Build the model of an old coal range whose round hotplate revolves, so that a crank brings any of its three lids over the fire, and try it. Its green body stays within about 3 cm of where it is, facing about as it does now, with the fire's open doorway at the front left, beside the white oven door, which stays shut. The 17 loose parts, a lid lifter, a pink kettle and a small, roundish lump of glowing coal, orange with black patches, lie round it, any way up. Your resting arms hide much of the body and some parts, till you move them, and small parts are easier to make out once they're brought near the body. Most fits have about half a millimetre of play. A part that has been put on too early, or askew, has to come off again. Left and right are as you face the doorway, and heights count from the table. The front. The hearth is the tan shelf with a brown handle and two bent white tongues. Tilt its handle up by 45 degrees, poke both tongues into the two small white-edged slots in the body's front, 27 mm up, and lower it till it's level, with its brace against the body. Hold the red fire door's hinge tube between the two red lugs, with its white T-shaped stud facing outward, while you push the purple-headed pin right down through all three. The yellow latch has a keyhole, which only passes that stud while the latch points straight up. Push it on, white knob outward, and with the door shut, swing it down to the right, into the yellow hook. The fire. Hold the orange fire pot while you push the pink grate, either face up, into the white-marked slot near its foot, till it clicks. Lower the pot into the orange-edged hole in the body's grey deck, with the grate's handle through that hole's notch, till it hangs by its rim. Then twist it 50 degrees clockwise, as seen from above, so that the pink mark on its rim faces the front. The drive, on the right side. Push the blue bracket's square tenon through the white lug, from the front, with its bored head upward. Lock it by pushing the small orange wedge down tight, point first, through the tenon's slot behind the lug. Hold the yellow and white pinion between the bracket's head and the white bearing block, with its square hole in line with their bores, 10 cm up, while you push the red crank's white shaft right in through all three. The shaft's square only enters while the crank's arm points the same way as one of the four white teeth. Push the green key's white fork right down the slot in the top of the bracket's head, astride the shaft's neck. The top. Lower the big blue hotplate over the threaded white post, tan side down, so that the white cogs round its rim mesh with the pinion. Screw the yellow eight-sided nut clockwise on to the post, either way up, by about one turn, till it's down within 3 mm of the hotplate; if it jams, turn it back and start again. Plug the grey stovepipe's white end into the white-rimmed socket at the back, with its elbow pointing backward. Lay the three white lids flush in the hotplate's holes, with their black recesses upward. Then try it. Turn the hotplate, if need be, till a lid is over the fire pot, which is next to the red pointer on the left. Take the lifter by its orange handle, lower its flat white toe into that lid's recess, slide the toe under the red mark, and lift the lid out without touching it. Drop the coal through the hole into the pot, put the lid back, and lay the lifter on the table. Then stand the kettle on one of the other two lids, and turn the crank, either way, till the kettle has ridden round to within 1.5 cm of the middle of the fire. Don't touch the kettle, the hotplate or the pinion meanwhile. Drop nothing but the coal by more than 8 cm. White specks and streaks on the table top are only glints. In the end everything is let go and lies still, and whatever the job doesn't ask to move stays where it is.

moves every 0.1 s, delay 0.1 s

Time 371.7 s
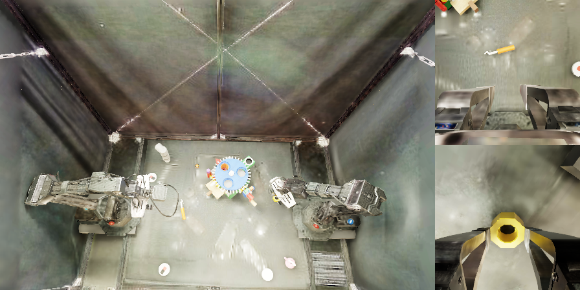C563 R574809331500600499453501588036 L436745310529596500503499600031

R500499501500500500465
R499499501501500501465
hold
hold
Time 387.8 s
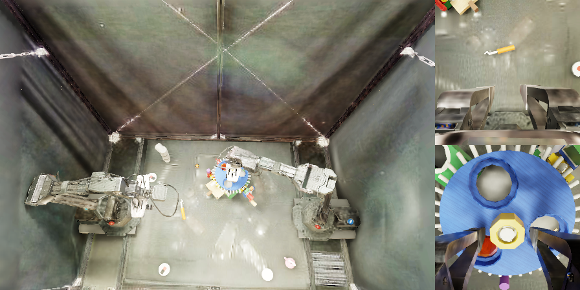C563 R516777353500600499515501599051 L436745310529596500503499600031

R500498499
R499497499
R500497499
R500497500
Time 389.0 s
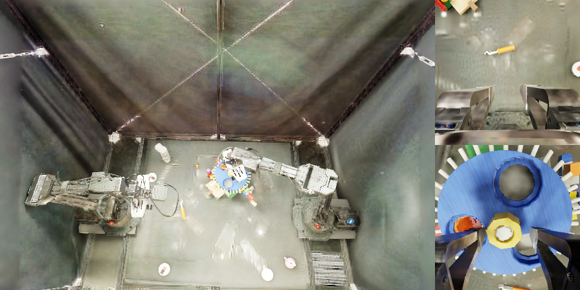C563 R516776352500600500448500585051 L436745310529596500503499600031

R498499503501437500500
R498500504501437501500
R497500504501437501500
R497501504500436500500
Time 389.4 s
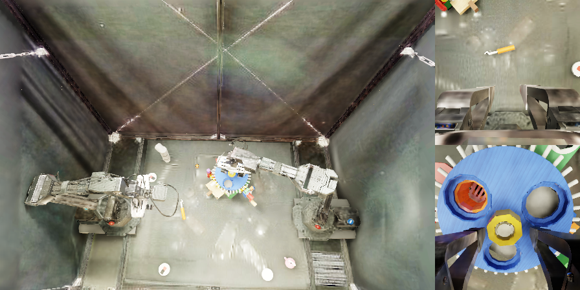C563 R516776352501600501402500517051 L436745310529596500503499600031

R497502505500436500500
R497503505500436500500
R497503505500437500500
R497504505500437500500
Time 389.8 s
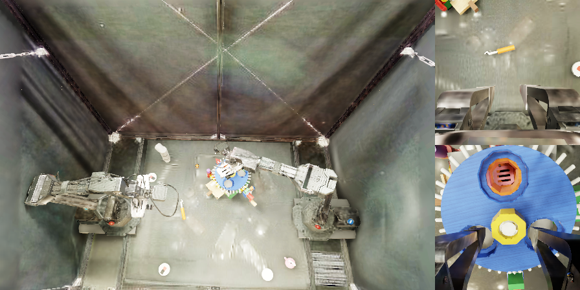C563 R516776351500600501422501437051 L436745310529596500503499600031

R497502504500444501500
R497500504500451501500
R498500504500471501500
R497500503500489501500
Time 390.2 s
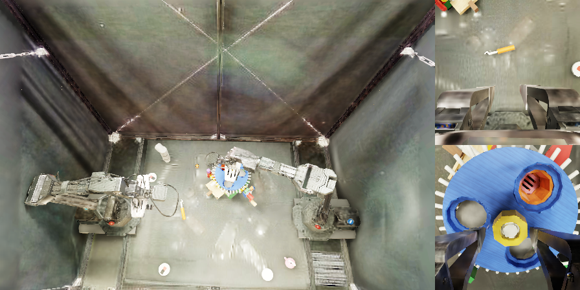C563 R517776352500600501480501402051 L436745310529596500503499600031

R497500503
R497500503
R497500503
R497500503
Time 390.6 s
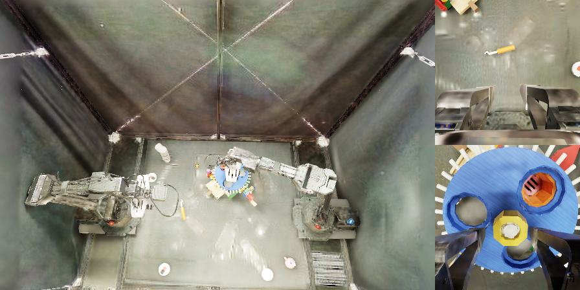C563 R517776352500600501485501401051 L436745310529596500503499600031

R497501503
R497500502
R498501501
R499502500
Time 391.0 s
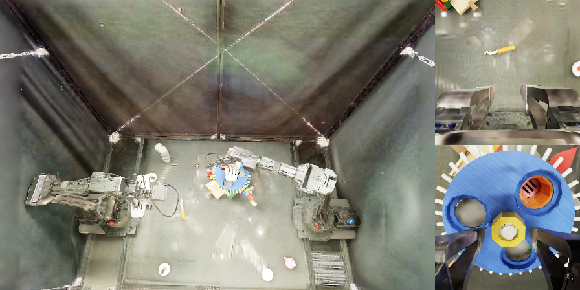C563 R516776352499600501486501401051 L436745310529596500503499600031

R500502500
hold
hold
R500501500500500500460
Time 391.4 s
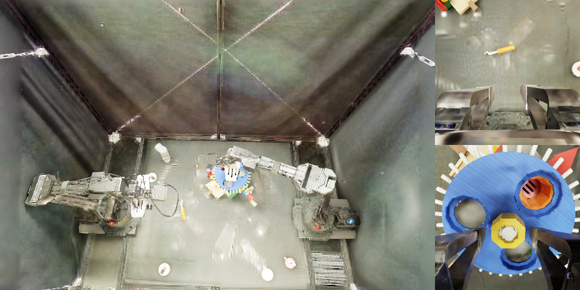C563 R516776352499600501486501401051 L436745310529596500503499600031

R500500500500500500460
R500500501500500500463
R501501499500500499465
R500501499500500500465
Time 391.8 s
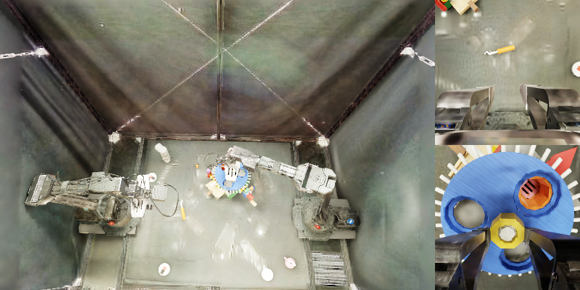C563 R516776353499600501486501401036 L436745310529596500503499600031

R500501499500500500465
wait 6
R502501500500509500490
R503501499500518499490
R502501499499524500490
R502503500499525500490
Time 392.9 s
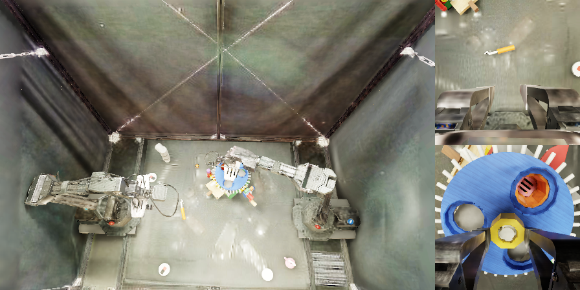C563 R516776353499600501472501404036 L436745310529596500503499600031

R502502499499516499490
R502502499499506499490
R501502499
R502502498
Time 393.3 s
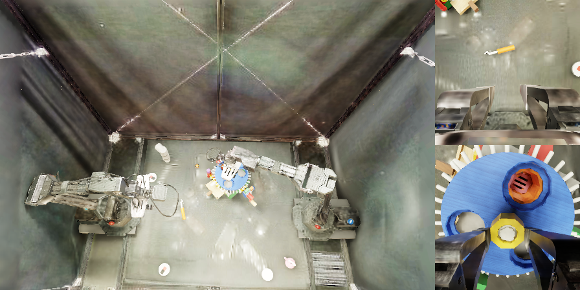C563 R516776353499600501456500410036 L436745310529596500503499600031

R502502499
R501502499
R501502499
R501502499
R501502499
R501502499
hold
R500501500
R500501500
R500501500500500500517
R500500500500500500517
R500500500500500500515
R499497501
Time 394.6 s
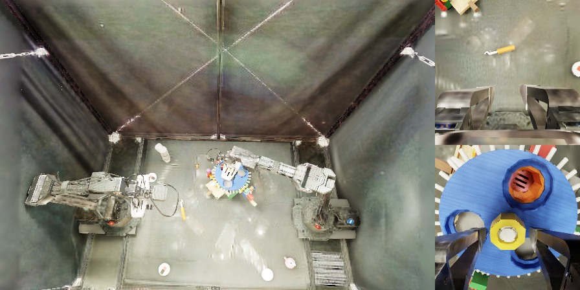C563 R516777352500600500456500410050 L436745310529596500503499600031

R499496501
R499496501
R499496501
R499496501
R500497500
R499497501
R499497501
R500497500
R500497500
R499497500
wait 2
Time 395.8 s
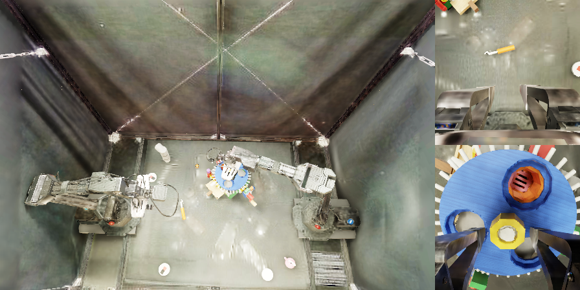C563 R516777352500600500456500410051 L436745310529596500503499600031

R499492500501500501500
R498485501501500502500
R499478501
R499473501
R500475500
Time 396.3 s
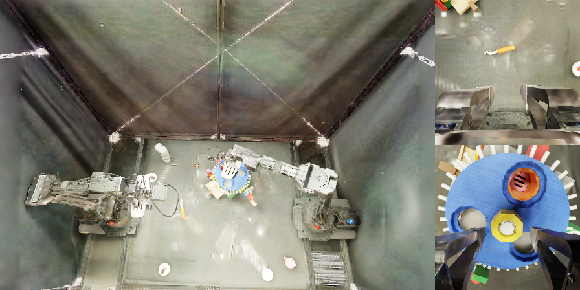C563 R516772353498600501456500410051 L436745310529596500503499600031

R501478500499500499500
R501487500
R500494500
R499498501
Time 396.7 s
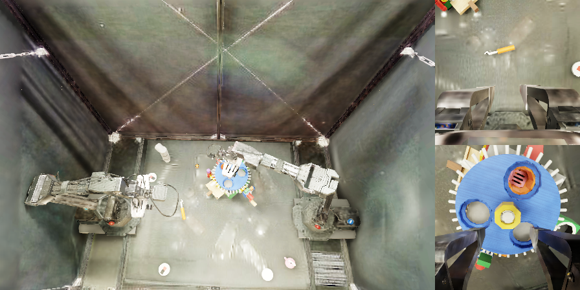C563 R517766352499600501456500410051 L436745310529596500503499600031

hold
hold
hold
hold
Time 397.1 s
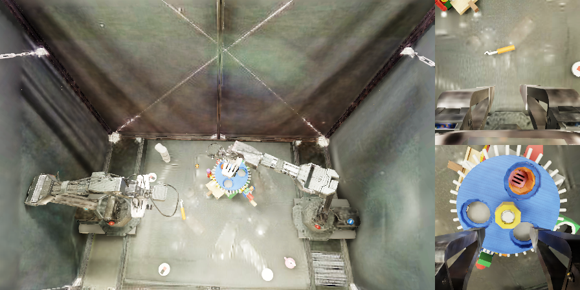C563 R516765352499600501456500410051 L436745310529596500503499600031

hold
hold
R500502500
R500502500
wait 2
R513495488500498499500 L500509515505502505523
R525489475500496499500 L500519530511504510523
R539481461501494501500 L499527547516505516513
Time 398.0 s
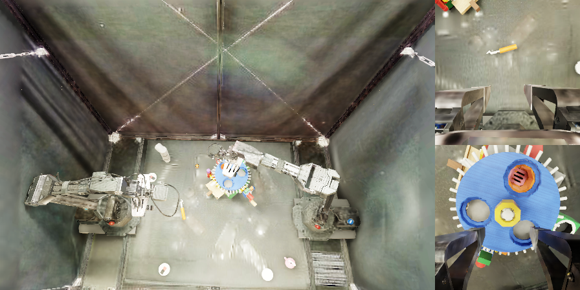C563 R519765351499600500456500410051 L436746312527596503505496600047

R545477451501492502500 L497531557519507520500
R549478447502490503500 L498529562518509523500
R550481447502489504500 L500526562516510525500
R550482448503488506500 L500527563513511527500
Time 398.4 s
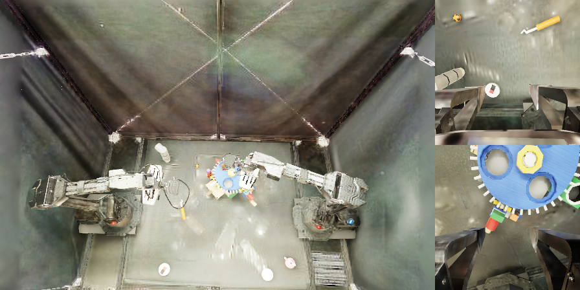C563 R534756336496600502463500407051 L436756332504597523519477596054

R549483449503487508500 L500526562511512528500
R549485449503484510500 L500525563509513529500
R549486450503483511500 L500524563507514530500
R543488456502483511500 L500524563504514530500
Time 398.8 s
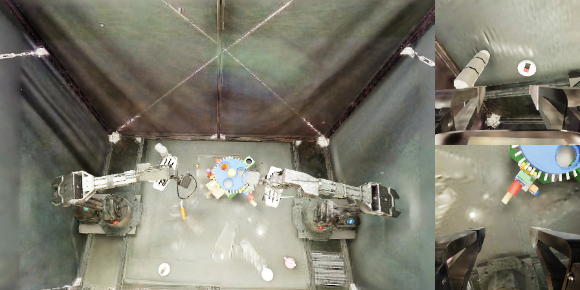C563 R550747318482598504479500402051 L436767354473589536543478587054

R536491461501483510500 L500524563502515530500
R521499477501489505500 L499519556501513526500
R509506489500495500500 L498514548500511522500
R502509497500499497500 L499505528501506512500
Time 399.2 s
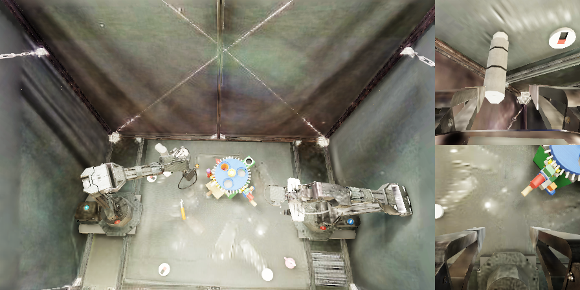C563 R561742306468595502496501400051 L436777374450575544563497577054

R500510499500500497500 L500498513501502504500
R500509500500500497500 L501494504
R500509500500500497500 L501494502
R500507500 L500494502
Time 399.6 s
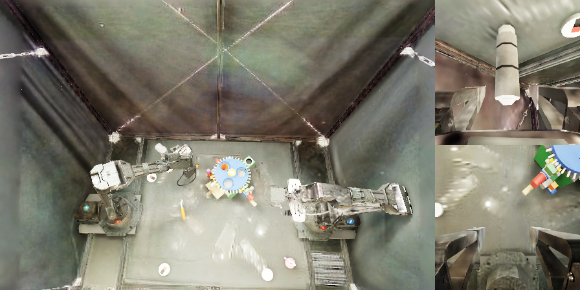C563 R561743306469595502496501400051 L435779379446571546566502575054

R500505500 L500493502
R499503500 L500494501
L500495501
L500495501
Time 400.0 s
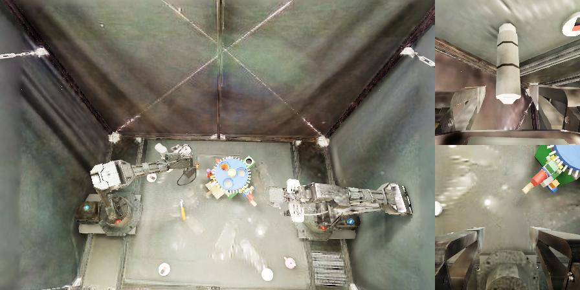C563 R561744306470595502496501400051 L436778380446571546566502575054

L500497500
L500498500
hold
hold
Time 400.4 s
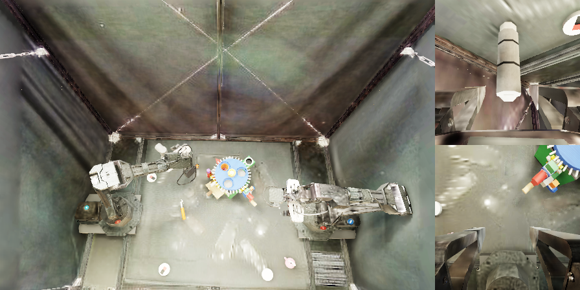C563 R561744306471596502496501400051 L436777380447571546566501575054

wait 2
L495508503
L490515506499500502500
L484520509
L481524510
L485520508499500501500
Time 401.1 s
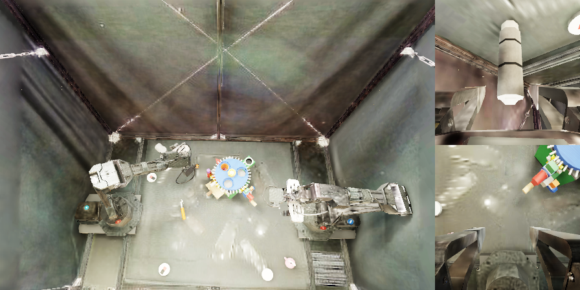C563 R561744306471596502496501400051 L433780382447571547566500575054

L490514506500500500500
L493510502
L495507499
L496506498
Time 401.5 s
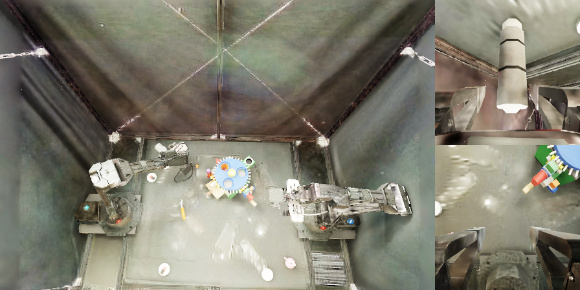C563 R561744306471596502496501400051 L431783385448571547567499575054

L496506498
L496505498
L496506498
L497505498
L498504499
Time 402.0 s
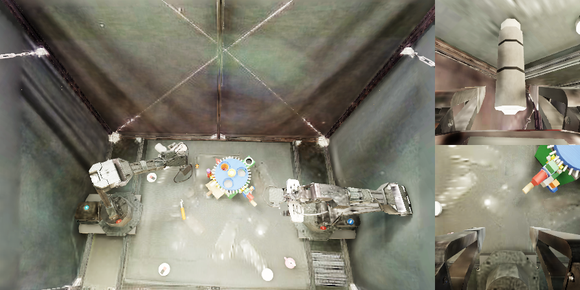C563 R561744306471596502496501400051 L430784385448571547567499575054

L499503499
L500501499
L500501499500500501460
L499500500500500501460
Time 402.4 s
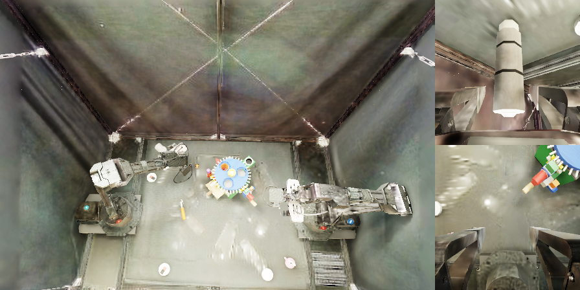C563 R561744306471596502496501400051 L430784385447571547566500575047

L500500500500500500461
L501500500500500500466
L501500500500500500466
L500500500500500500466
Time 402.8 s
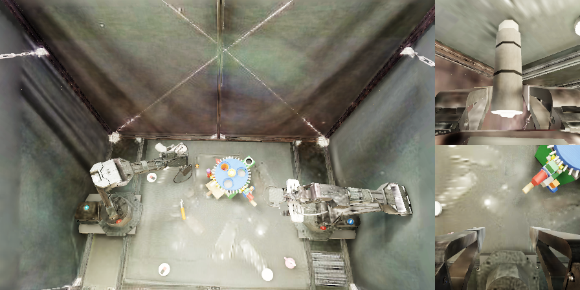C563 R561744306471596502496501400051 L430785385447571547566500575035

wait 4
L501488500500500499490
L503477501501501498490
L512460502501506493490
L521448503500511489490
L539445502499519486490
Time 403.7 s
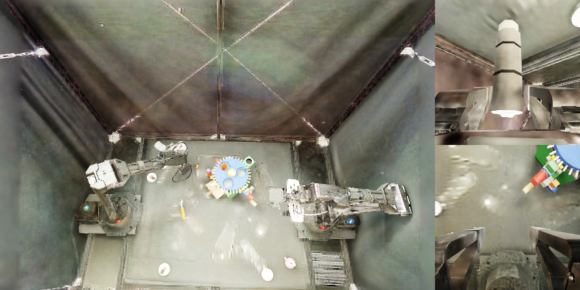C563 R561744306471596502496501400051 L431778385450572548569500572035

L554447502499525484490
L567459501498530486490
L573469501497531490490
L577473500498532492490
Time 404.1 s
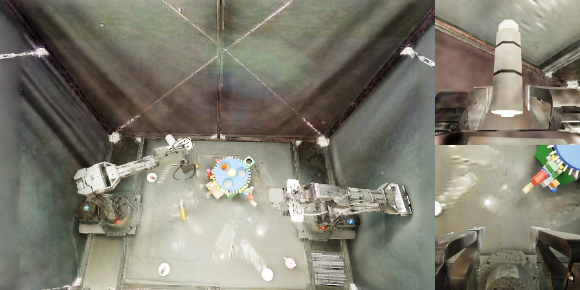C563 R561744306471596502496501400051 L448764385475580555587493548035

L578475500499531493490
L580477499500531494490
L579479499501531495490
L580480498503530495490
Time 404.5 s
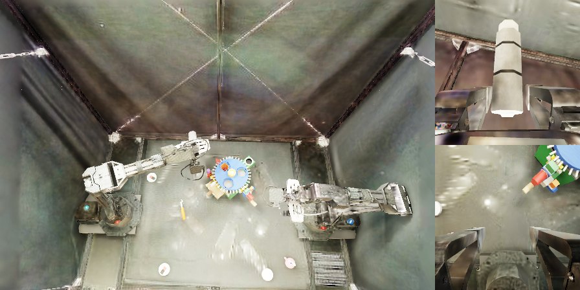C563 R561744306471596502496501400051 L474758385501582558599491512035

L580481497504530495490
L581482495506530496490
L580483494507529495490
L580485492508529495490
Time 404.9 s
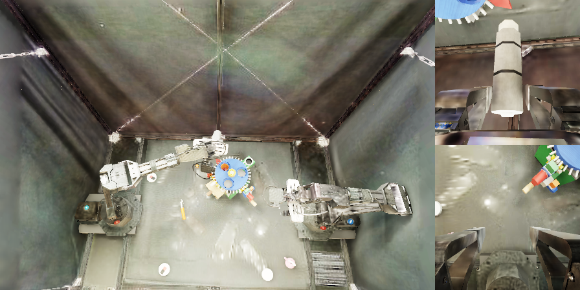C563 R561744306471596502496501400051 L500755385523579556596491474035

L580485490509529495490
L577489485510529495490
L574493480510529496490
L556498474509526498490
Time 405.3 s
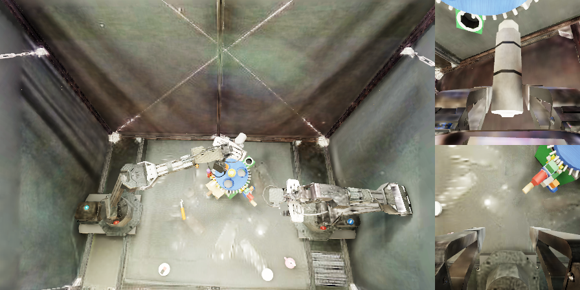C563 R561744306471596502496501400051 L526756382542574552581495441035

L538500470507523501490
L520493479505514499490
L511488488502506497490
L506489493501503497490
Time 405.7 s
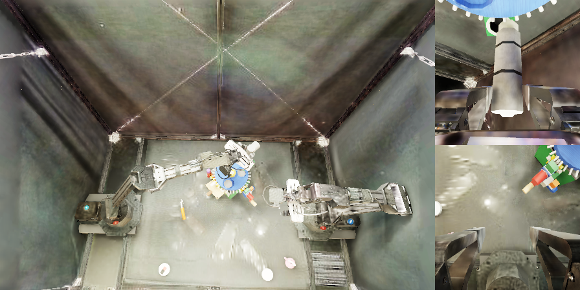C563 R561744306471596502496501400051 L538759374551572546566502424035

L503489497
L503489497
L503489497
L502489497
